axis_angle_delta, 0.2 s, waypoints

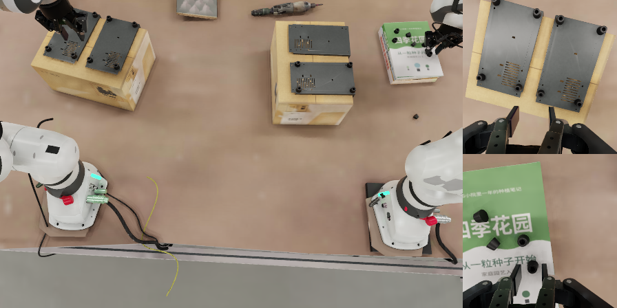R 547 -674 80, -1 0 -100, 2 -100 0, 32. L 378 509 294, 0 0 -100, 2 -100 0, 44. Camera -278 22 1205, 33 1 -94, 5 -100 1

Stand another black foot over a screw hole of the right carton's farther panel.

right position: 0.0 0.0 -1.2; rotation: -0.42 -0.90 0.12 0.6; gripper: 3.3
left position: 0.0 0.1 0.0; rotation: -0.06 0.66 -0.75 0.4; gripper: 4.4
